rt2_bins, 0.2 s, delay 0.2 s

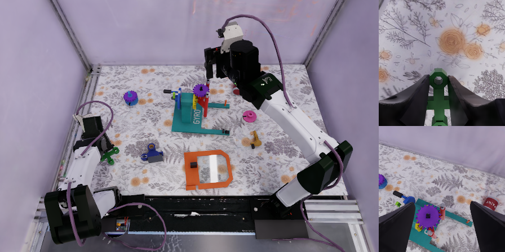R 409 -63 381, 90 34 -27, 35 -94 -1, 75. L 234 388 71, 50 34 -79, 56 -83 0, 23. Camera -194 15 965, 51 2 -86, 1 -100 -1

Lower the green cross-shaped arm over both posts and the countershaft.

0 127 133 123 138 134 134 38 139 120 136 126 122 122 255
